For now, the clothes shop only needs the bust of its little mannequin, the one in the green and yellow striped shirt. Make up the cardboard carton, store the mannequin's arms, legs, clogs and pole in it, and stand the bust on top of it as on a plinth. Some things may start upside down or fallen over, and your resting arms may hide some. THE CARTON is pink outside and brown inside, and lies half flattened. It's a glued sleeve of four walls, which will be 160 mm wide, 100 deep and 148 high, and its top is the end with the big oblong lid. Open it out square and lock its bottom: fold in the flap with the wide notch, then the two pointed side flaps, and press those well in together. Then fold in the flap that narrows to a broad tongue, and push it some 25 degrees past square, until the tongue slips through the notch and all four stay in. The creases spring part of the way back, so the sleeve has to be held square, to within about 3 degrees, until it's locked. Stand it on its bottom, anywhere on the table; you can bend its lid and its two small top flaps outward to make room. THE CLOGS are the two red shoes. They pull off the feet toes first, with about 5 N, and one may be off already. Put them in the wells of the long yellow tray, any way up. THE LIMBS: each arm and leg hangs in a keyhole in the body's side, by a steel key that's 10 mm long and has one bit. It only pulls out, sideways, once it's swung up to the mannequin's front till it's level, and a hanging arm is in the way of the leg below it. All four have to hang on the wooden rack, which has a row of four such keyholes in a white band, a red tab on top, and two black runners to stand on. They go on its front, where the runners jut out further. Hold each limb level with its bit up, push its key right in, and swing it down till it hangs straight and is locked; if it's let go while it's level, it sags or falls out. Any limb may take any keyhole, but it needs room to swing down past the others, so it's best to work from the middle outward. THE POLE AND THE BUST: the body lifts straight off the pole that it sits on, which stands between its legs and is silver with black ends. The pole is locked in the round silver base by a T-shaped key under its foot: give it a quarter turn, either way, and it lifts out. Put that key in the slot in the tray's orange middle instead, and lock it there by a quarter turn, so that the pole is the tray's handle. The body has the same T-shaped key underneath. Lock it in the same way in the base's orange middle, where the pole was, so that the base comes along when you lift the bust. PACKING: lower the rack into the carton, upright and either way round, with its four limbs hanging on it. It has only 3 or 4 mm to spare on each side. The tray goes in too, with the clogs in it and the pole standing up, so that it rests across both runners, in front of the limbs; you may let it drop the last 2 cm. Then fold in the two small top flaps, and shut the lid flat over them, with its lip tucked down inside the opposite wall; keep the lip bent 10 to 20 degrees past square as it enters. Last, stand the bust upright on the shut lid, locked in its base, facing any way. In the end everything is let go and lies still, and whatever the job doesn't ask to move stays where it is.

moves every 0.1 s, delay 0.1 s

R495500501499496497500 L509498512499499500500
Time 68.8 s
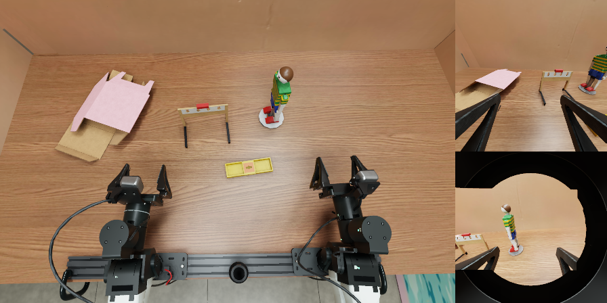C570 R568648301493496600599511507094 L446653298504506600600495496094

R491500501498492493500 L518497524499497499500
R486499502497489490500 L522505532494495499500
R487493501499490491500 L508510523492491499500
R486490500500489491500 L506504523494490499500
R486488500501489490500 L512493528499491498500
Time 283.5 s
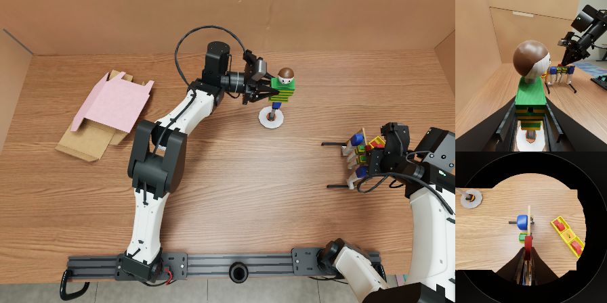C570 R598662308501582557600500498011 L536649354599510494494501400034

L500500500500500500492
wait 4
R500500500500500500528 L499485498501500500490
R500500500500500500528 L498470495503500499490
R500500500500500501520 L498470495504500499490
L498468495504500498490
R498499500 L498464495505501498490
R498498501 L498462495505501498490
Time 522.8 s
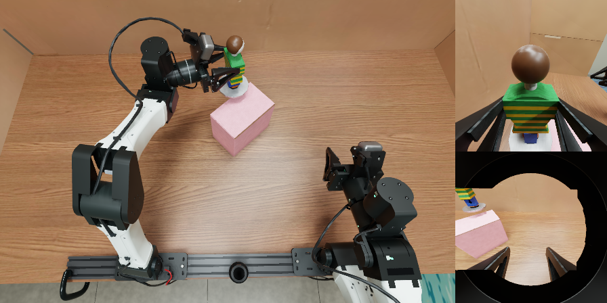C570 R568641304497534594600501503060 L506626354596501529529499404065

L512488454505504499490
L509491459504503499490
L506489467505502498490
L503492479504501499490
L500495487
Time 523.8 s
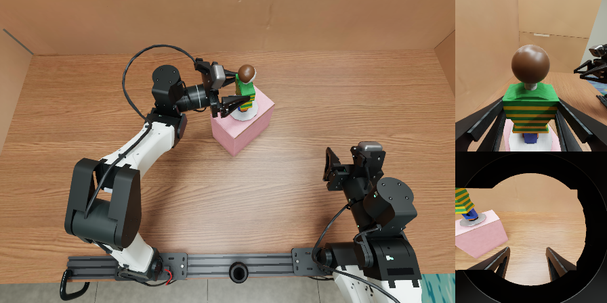C570 R568641304497534594600501503060 L511632342597501524524499403065

L499504494
L500503497
L500502500501500499490
hold
hold
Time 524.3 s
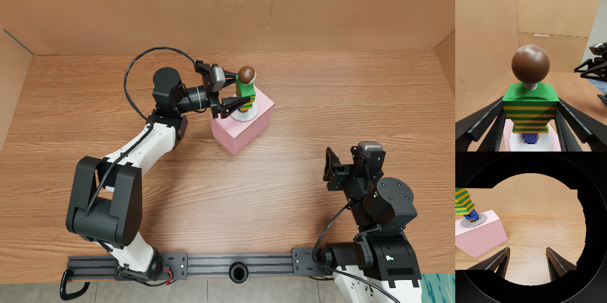C570 R568641304497534594600501503060 L511632342597499524524501403065

hold
hold
hold
L500502499
L500502499
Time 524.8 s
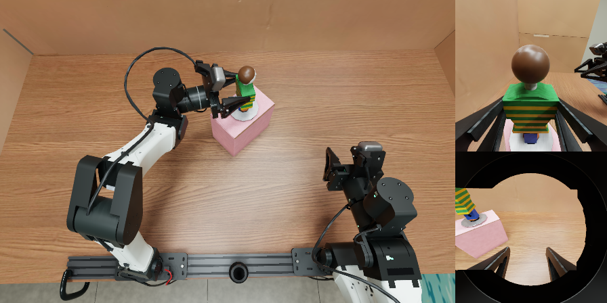C570 R568641304497534594600501503060 L511632342597499524524501403065

L500502499
L500502499
L500502499
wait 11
L500501499499500501522
L500501499499500501522
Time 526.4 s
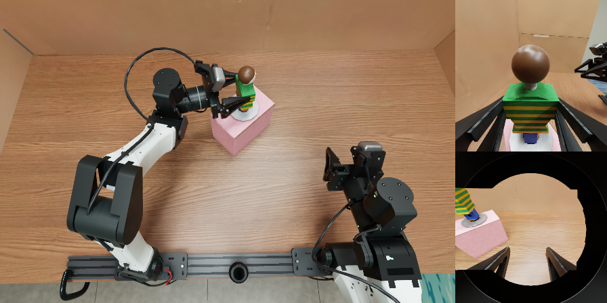C570 R568641304497534594600501503060 L511633342597500524524500403072

L500497499501500500514
L499491501504500499500
L499491501504500499500
L499493501
L499494501
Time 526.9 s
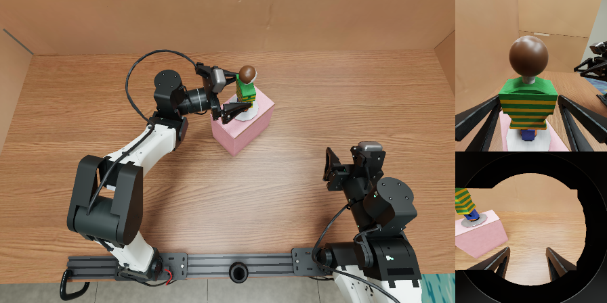C570 R568641304497534594600501503060 L512634341597500524524499403086

L500494501
L500495501
L499495501
L494494499501501500500
L488493497502502500500
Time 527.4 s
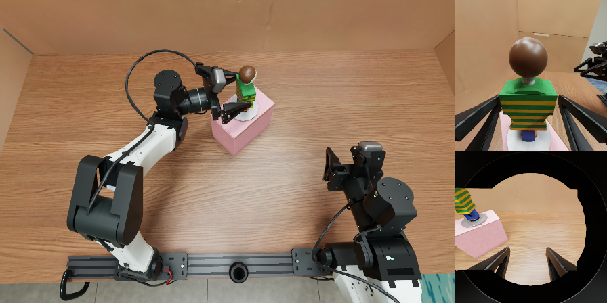C570 R568641304497534594600501503060 L512634341597500524524499403086

L482493495
L476494493
L469495490
L465499486
L461500484498502501500
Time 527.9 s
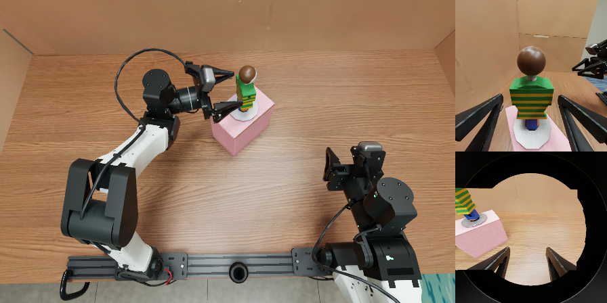C570 R568641304497534594600501503060 L503632341597499524524502403086

L461498483497502501500
L466496483497503500500
L477498485498503500500
L481501487498503500500
L482500489498502500500
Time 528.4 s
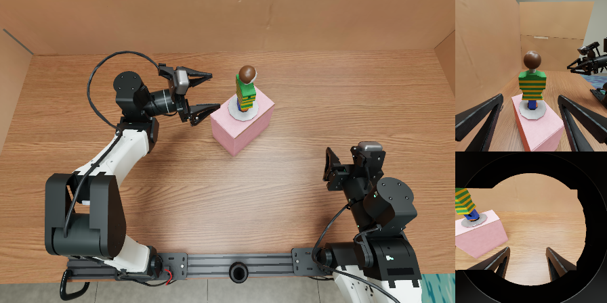C570 R568641304497534594600501503060 L492630338597499524524501403086

L481499490
L484498490
L486500491
L487501491497501500500
L487501492497500500500
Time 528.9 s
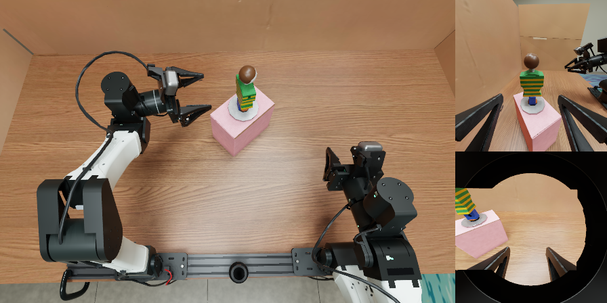C570 R568641304497534594600501503060 L487628337597499524524503403086

L487501492497500500500
L488501492
L491503493
L494504494
L495504494
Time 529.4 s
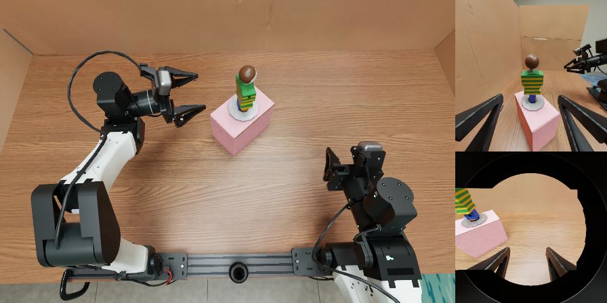C570 R568641304497534594600501503060 L484627336597499524524503403086

L495504494
L495504494
L495504495
L497503496
L498502497
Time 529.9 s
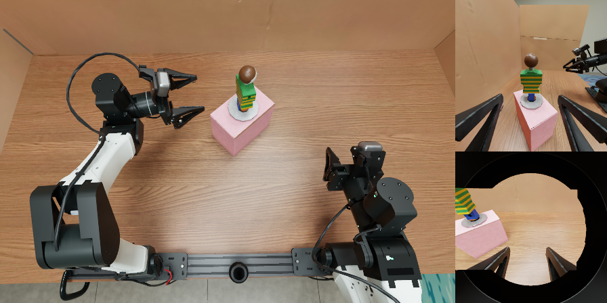C570 R568641304497534594600501503060 L483628335597499524524501403086

L499501498
hold
hold
hold
hold
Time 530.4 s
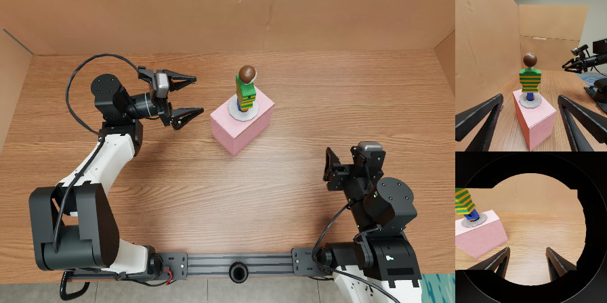C570 R568641304497534594600501503060 L483628334597499524524500403086

hold
hold
hold
hold
hold
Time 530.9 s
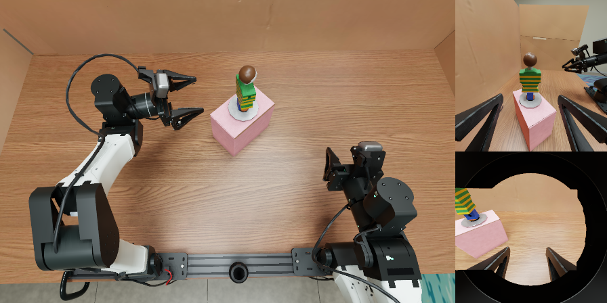C570 R568641304497534594600501503060 L483628334597499524524500403086

hold
hold
hold
hold
hold
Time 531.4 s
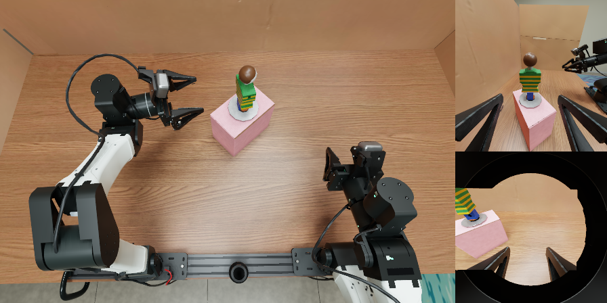C570 R568641304497534594600501503060 L483628334597499524524500403086

done
